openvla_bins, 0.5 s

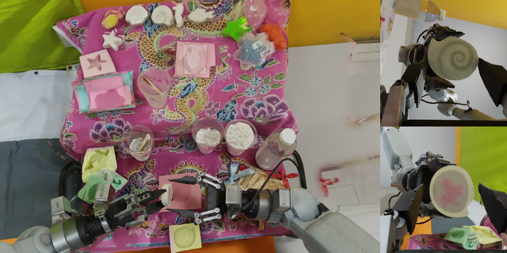R -40 148 845, -97 -14 -19, 6 -93 37, 60. L -54 153 849, 93 -37 6, -14 -50 -86, 56. Camera 1054, 0 -38 -93

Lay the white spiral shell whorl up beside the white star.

151 131 131 129 128 127 181 110 116 129 130 115 134 136
